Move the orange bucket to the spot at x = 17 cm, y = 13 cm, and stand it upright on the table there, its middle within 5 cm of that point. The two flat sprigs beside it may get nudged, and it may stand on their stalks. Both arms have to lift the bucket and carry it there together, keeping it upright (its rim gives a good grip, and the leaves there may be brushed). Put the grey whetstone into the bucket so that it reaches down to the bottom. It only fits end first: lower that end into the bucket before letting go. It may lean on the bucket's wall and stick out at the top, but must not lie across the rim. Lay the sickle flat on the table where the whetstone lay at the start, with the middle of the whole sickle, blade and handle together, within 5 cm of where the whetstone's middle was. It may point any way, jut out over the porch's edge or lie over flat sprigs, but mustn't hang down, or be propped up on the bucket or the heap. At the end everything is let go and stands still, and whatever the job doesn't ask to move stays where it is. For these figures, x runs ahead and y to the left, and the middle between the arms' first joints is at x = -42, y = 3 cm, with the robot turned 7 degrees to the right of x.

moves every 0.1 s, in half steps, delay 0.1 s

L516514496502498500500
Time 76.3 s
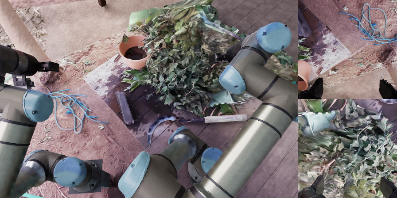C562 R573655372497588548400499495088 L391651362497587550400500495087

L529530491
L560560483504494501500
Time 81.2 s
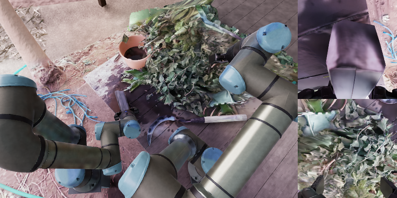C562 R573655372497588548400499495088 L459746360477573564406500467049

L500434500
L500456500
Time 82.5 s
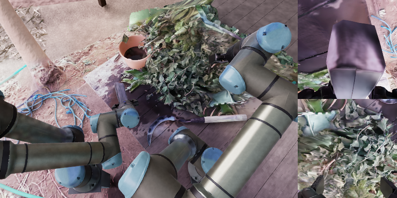C562 R573655372497588548400499495088 L460727366479577561404497471049

L508384576470522505490
L510384584470522505490
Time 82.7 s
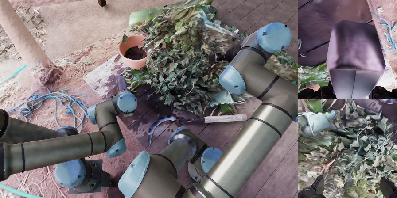C562 R573655372497588548400499495088 L461717372482582555403493479049

L509388588468524506490
L511398596466526506490
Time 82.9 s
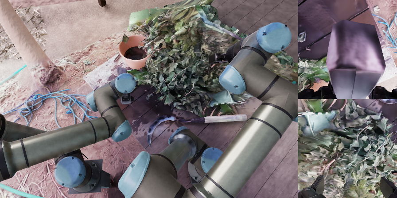C562 R573655372497588548400499495088 L462706380484586548402490486049

L512404602465526507490
L515418612465528507490
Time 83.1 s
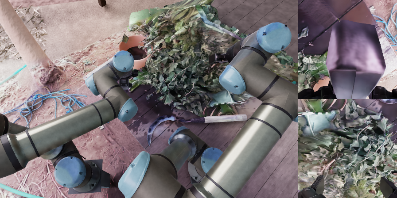C562 R573655372497588548400499495088 L463697389486590540401487496049

L514424618463528507490
L516434624463530507490
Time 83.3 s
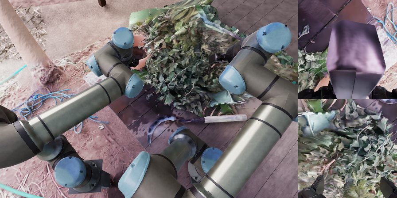C562 R573655372497588548400499495088 L464689399487594531401484506049

L516440626461528508490
L517448630460530506490
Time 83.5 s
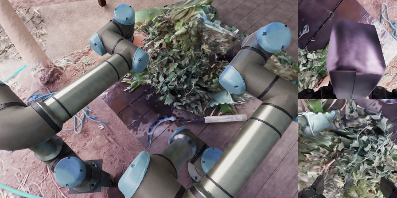C562 R573655372497588548400499495088 L465683410487597521403483517049

L516454632460530506490
L517492630464528505490
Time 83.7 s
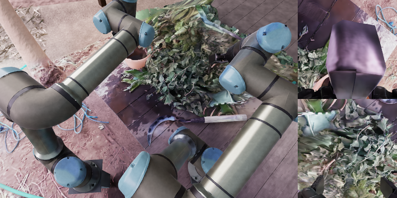C562 R573655372497588548400499495088 L467678422486599509405484528049

L519524627466526506490
L517584597477518506490
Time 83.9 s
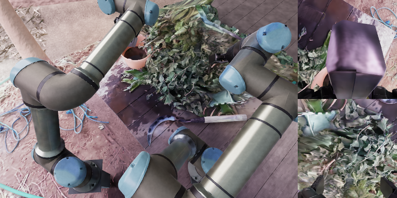C562 R573655372497588548400499495088 L468677434485599500408486538049

L515612570486510503490
L511640536
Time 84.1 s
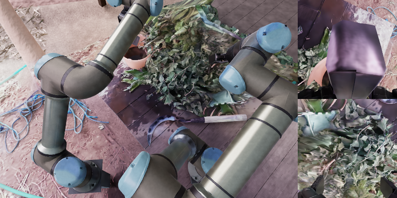C562 R573655372497588548400499495088 L470684443483598494411487544049

L511640536
L509644529
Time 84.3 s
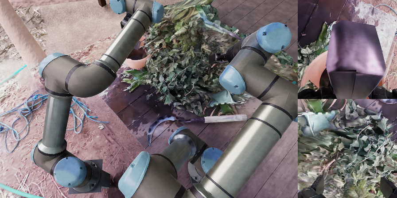C562 R573655372497588548400499495088 L471697447482598493411487545049

L511642530
L510620522
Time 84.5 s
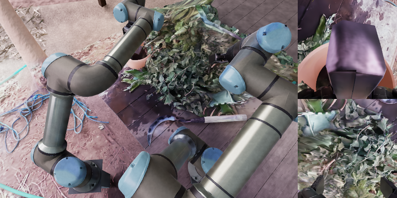C562 R573655372497588548400499495088 L472710450482598493411487545049

L506596517
L502558508
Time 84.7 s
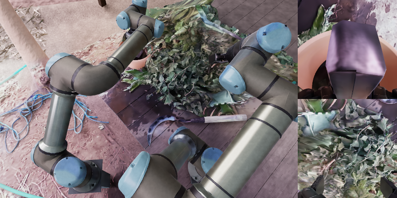C562 R573655372497588548400499495088 L473720452482598493411487545049

L501536504
L502512500
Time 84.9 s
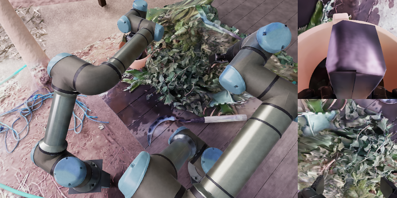C562 R573655372497588548400499495088 L473725453482598493411487545049

L502506500
hold
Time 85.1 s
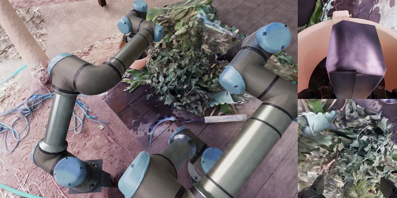C562 R573655372497588548400499495088 L473726453482598493411487545049

hold
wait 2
R487504515496502501500 L500500500500500500523
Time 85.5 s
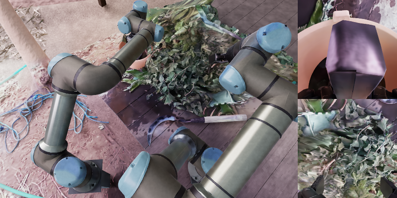C562 R573655372497588548400499495088 L473727453483598493411488545049

R472506529495504503500 L500500500500500500523
R445514561487508507492 L500500500500500500523
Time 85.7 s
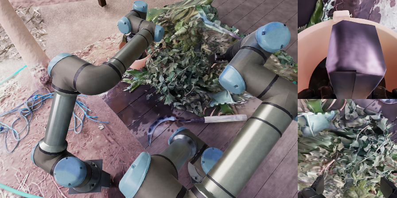C562 R572655373497588547400499496088 L473727453483598493411488545052

R429518579483510508492 L500500500500500500518
R411522598480512511487 L503478503500500500506
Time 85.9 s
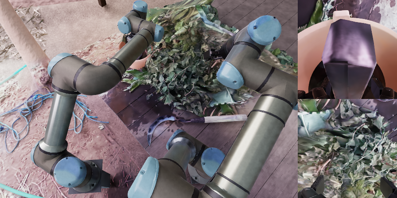C562 R567656379496590544400496498084 L473727453483598493411488545069

R409522600480512511494 L508458506
R406522603480514511489 L517416512
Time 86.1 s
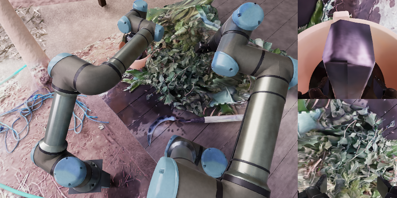C562 R559658388494592538400493503077 L473724453483598493411488545072

R406524603480514511494 L524394513
R406524603480514511488 L508374523501498494495
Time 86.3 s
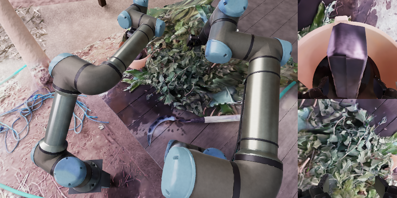C562 R551660397493594532401490507071 L475716454483598493411488545072

R406526603478514512494 L484378527502494489495
R406524603478514512488 L428428536504488481484
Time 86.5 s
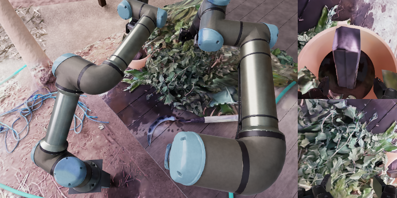C562 R542663406490596527402487512065 L475705456485599493411489544070

R406524603478514512494 L392474537506484474489
R407532601480512511490 L374514533506484472481
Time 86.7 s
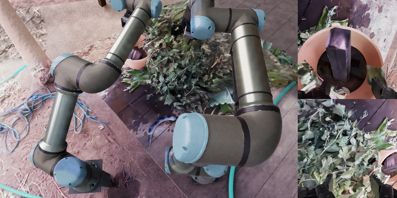C562 R534665415488597521403484518059 L469698460491599494409494540062

R405540599480512509495 L389508527508486473491
R409560592483510508491 L426510518504492483490
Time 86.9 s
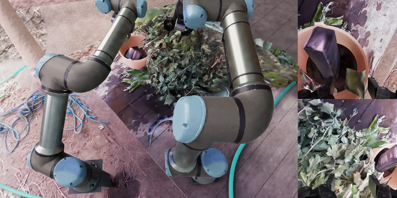C562 R525667425486598515404482523054 L458699463500600496407502535052

R414572587485510508500 L451506510503494489500
R426594576489506507494 L483500504
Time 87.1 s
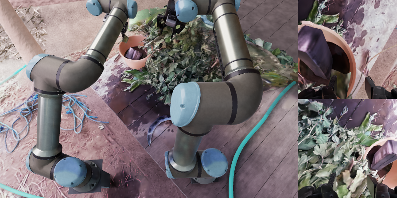C562 R517673433484598510405481527050 L451700464506600497406507533047

R432604568491504504500 L490502502
R448606550
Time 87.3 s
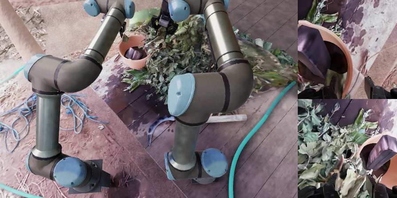C562 R511681440482598507406481529047 L450701465507600498406508532046

R458598539
R477568522
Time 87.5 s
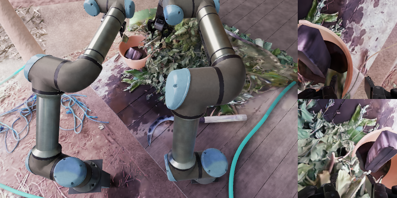C562 R506690444481598506407481530046 L450700465507600498406508532046

R485548514
R495518505
